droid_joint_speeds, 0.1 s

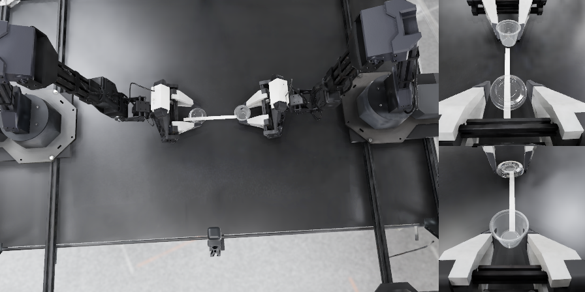R joints -1 23 64 0 -63 0, 2 -94 14, 1 92 -40, 100 -1 -1, 32. L joints 0 21 53 0 -50 1, 3 37 31, 0 -91 -42, -100 0 -1, 47. Camera -313 -14 971, 24 -1 -97, -6 -100 -1

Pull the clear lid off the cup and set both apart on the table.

[0.00, 0.00, 0.00, 0.00, 0.01, 0.00, 0.54, 0.01, 0.03, 0.01, 0.02, -0.03, 0.00, 0.34]
